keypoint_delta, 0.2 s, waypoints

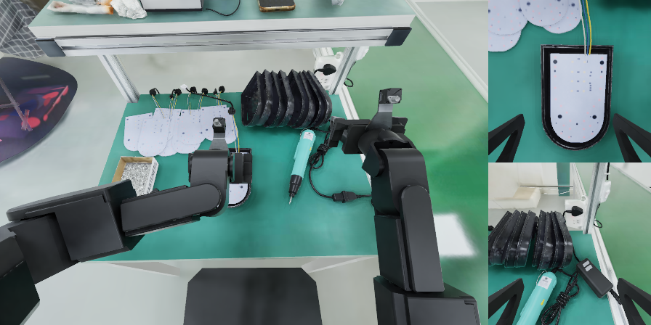R 254 391 338, 1 39 92, 100 -1 0, 99. L -57 481 261, 1 89 46, 100 0 -2, 95. Base. Camera 581, -1 87 50, 100 1 0

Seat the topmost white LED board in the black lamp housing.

R500500500500501500500501500 L500499500506498501497499501 B500500500
